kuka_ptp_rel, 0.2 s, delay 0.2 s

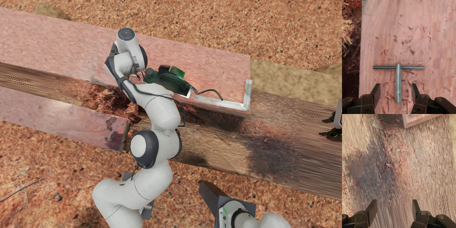R joints -104 20 93 -106 -22 103 -84, 525 -497 354, 0 0 -100, 98 -19 0, 59. L joints -37 61 70 -87 -49 114 -53, 683 510 159, 2 23 -97, 100 2 2, 54. Camera 277 147 1053, 21 5 -98, 23 -97 0

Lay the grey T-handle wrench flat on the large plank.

R: GRIP(60.0)
L: PTP_REL {A1 -2.52, A2 -1.75, A3 2.08, A4 -2.13, A5 1.36, A6 -0.50, A7 0.32}
L: GRIP(54.2)
